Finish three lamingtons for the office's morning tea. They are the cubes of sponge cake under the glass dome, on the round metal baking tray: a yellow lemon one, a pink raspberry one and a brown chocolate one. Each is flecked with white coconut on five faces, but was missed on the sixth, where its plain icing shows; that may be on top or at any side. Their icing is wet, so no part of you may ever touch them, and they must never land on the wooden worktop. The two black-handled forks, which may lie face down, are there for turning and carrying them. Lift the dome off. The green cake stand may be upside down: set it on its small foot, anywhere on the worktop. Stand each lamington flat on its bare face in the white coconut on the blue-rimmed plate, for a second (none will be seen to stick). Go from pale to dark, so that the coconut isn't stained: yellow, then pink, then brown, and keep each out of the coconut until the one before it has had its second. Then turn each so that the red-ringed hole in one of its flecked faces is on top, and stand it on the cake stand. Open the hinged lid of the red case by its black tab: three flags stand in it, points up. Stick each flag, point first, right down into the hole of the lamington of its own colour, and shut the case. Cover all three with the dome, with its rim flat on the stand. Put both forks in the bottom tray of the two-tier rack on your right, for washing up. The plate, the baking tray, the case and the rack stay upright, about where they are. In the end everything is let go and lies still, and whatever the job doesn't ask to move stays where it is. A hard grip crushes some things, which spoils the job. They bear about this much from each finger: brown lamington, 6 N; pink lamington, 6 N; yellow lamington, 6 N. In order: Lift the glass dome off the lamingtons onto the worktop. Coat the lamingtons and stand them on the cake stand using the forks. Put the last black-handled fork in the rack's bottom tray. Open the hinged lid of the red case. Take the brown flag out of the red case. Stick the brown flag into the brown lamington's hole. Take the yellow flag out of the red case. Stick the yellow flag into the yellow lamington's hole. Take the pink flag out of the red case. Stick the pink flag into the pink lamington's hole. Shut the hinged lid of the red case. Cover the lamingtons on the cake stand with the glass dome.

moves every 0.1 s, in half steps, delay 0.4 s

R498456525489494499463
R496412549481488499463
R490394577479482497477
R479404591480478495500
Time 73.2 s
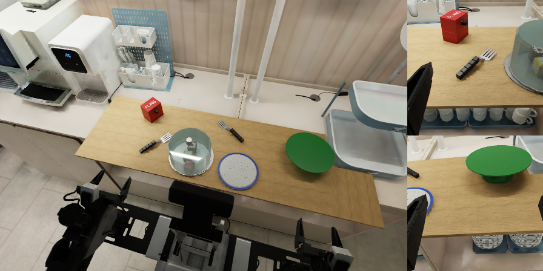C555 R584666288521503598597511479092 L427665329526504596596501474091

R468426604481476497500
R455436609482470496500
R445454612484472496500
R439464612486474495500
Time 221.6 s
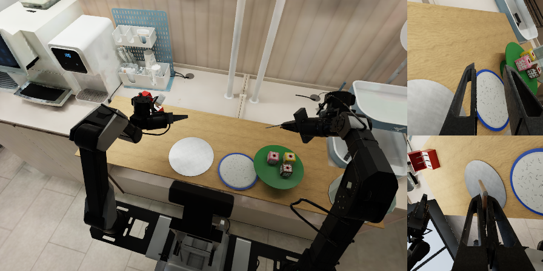C555 R571651367453569555547572449002 L481667392587531539548432445021

R519524454502468454499 L404556582513494540500
R522524453502468454499 L410554588513494540500
R522524451498466455499 L421552598512496538500
R522524451497464457499 L427550605512496536500
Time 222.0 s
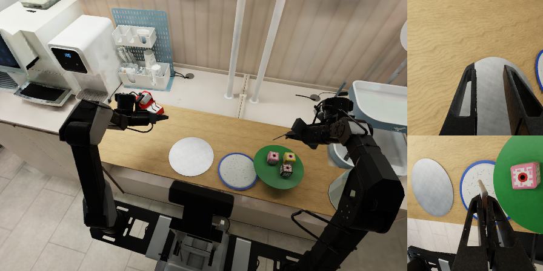C555 R576656360469580551579552467002 L459678402575550544566455440021

R522526451495464458499 L446540591510496528500
R524526450495464458499 L460532575508498523500
R513530470496478476499 L473522555507500517500
R503538487498496494499 L479514545505498511500
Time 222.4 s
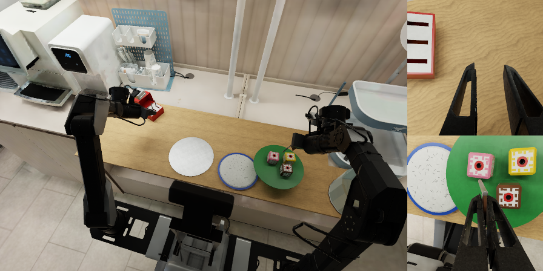C555 R580661351485587546597522490002 L442689420557564551577482438021

R501536496 L485510529504498507500
R500532494 L489506520503500505500
R501516498 L492504510
R501504498 L495500505
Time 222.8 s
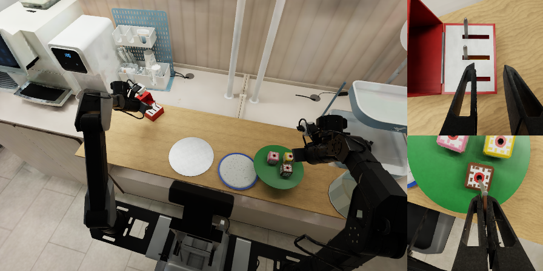C555 R584666344495590543600501510002 L435695433546569555579497439021

L496500501
hold
hold
hold
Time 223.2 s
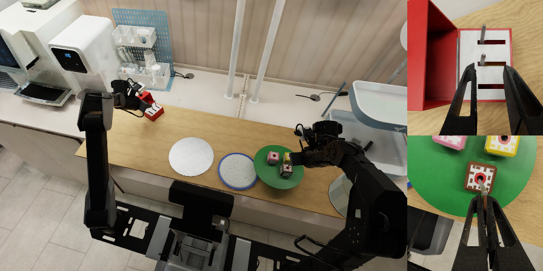C555 R584671344495591542600501509002 L433696437544570557579500439021

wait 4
R502504499 L503510510
R502510501 L507518519498498501500
R502512501 L511524520
R502512499 L512524515
R502512499 L513516511
R500514500 L510512508
R501514502 L507504504
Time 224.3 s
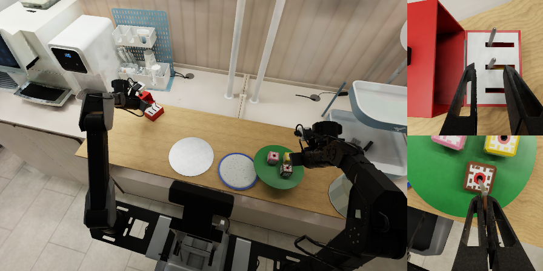C555 R584672344496591542600500509002 L432697439543570557580501440021

R500514500 L507502502
R500514500 L506502500
R500516500 L506502498
R500516500 L506502498
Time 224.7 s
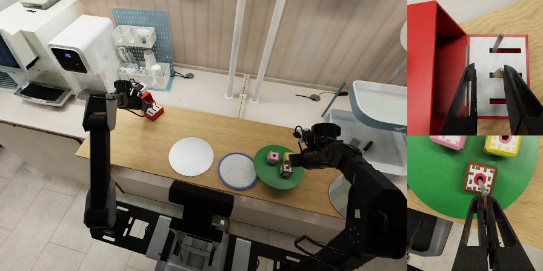C555 R584674344496590542600500509002 L433700441542570557580500440021

R500516500 L506502498
R502516499 L504502499
R502518499
R500514500
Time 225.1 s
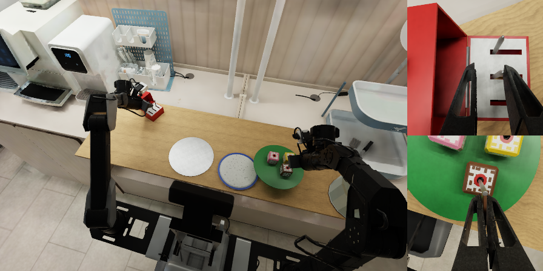C555 R584676344496590543600500509002 L433700441542570557580500440021

R500510500
R500506500
R500506500
R501504502
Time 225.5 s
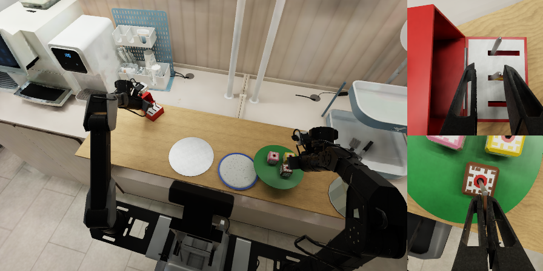C555 R584678344496590543600500509002 L434700441543570557580500440021

R500504500
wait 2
L500500500500498500479
L500500500500498500479
L501498502502500499492
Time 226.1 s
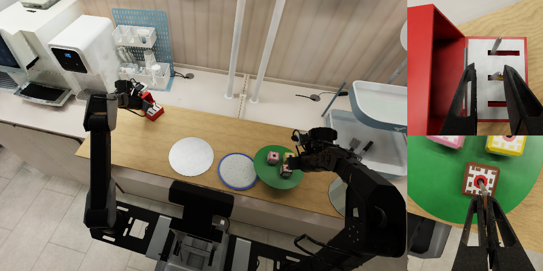C555 R584678344496590543600500509002 L434700441543570557580500440021

hold
hold
hold
hold
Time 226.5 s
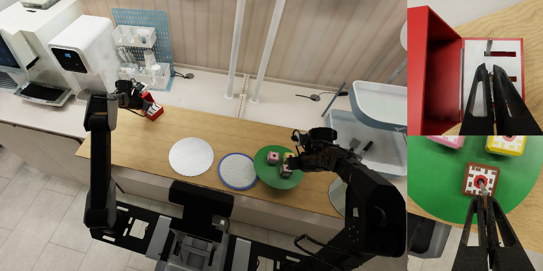C555 R584679344496590542600500509002 L434700441542570557580500440003

hold
hold
hold
R500502500500500500525 L500488500
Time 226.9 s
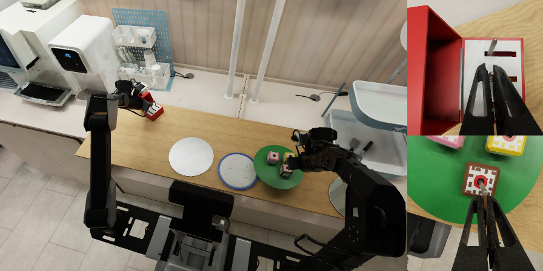C555 R584679344496590542600500509002 L434700441542570557580500440003

R500500500500500500525 L500476500
R501500502500500500517 L500456500
L500440500
R501470489 L498430499507500496497
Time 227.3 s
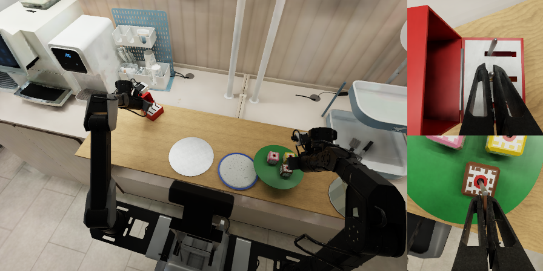C555 R584679344496590542600500509005 L434700442542570557580500440003

R504438478 L497428497512500493497
R493432506505516517500 L493428489519500487497
R483442538509532535500 L488430485522500482497
R480460549505536542500 L538448463505500474497
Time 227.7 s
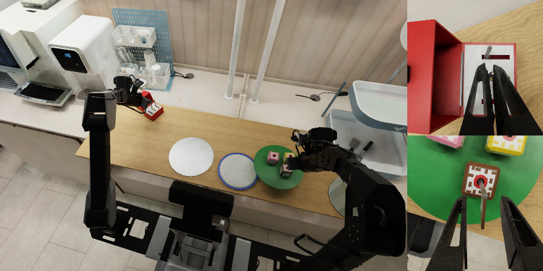C555 R584679343496591541600500509026 L434693441543570557580500440003

R482466548501536543500 L592462448489502468497
R482464548499534544500 L631466440483510467497
R482462548498534546500 L637466440483512467497
R483466546496532547500 L629464441484508465497
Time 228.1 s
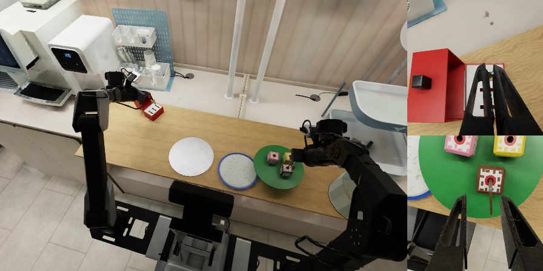C555 R582668345488589544599516495026 L434679440550557566580498441003

R485466545493532545500 L627466441484508465497
R487466543492530546500 L629466439485510467497
R486466541492528548500 L629466439485510467497
R488468539488528547500 L629466439485510467497
